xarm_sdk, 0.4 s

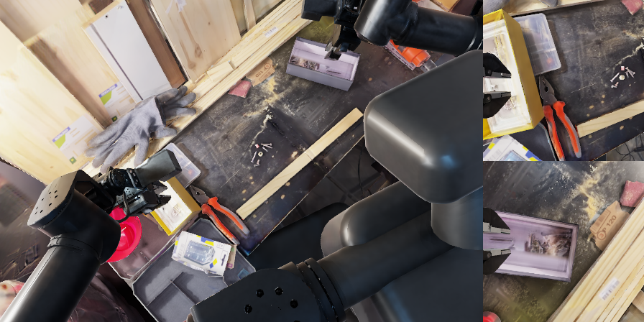R 442 -213 95, 9 13 -99, 82 -57 0, 18. L 284 327 119, -1 -35 -94, -100 1 1, 16. Camera 63 232 956, 24 -12 -96, -44 -90 0
right.set_servo_cartesian([442.3, -213.0, 94.9, -179.9, -9.1, 55.0])
right.set_gripper_position(142)
left.set_servo_cartesian([283.7, 327.3, 118.9, 179.3, -20.7, -90.2])
left.set_gripper_position(130)

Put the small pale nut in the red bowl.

right.set_servo_cartesian([442.4, -213.1, 95.0, -179.9, -9.1, 55.0])
right.set_gripper_position(151)
left.set_servo_cartesian([292.7, 211.4, 120.9, 179.7, -26.1, -92.8])
left.set_gripper_position(132)
